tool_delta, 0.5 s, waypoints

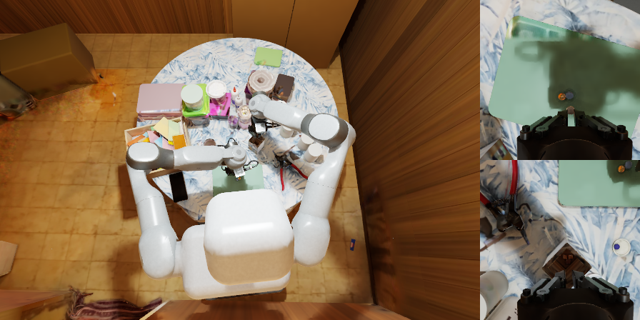R 71 1214 531, 1 100 -1, -99 1 -11, 14. L -41 1259 344, 0 100 -1, -93 -1 -37, 11. Camera 1360, -1 95 32, 100 1 0

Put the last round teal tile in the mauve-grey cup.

R500500499500500500501 L487503481500500501497
